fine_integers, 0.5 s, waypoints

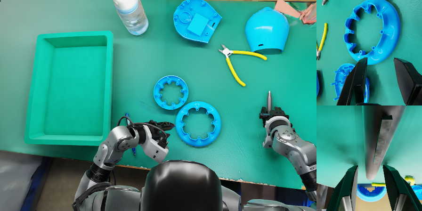R 254 -230 12, 58 0 -81, 1 100 1, 31. L 166 73 61, 16 -67 -73, -71 43 -56, 34. Camera 151 1 851, 11 14 -98, 6 -99 -13
25420,-22965,1161,150,25178,58,3105,16590,7340,6108,11752,-25339,10906,3385

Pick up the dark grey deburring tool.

25493,-22808,965,94,25122,92,2998,16413,6071,5497,15687,-20791,11360,5738
